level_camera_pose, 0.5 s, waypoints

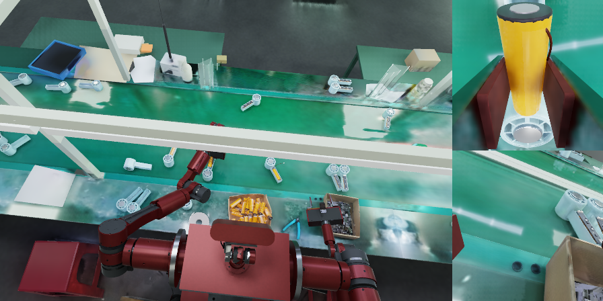R 523 1301 418, 11 36 93, 94 -33 1, 92. L -54 1343 654, -5 99 -14, 96 1 -27, 21. Camera 1406, 2 88 47, 100 -2 0
R631825354511536593594467501092 L487836414495599486596501473021

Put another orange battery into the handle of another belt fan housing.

L487840413495599485596500473031
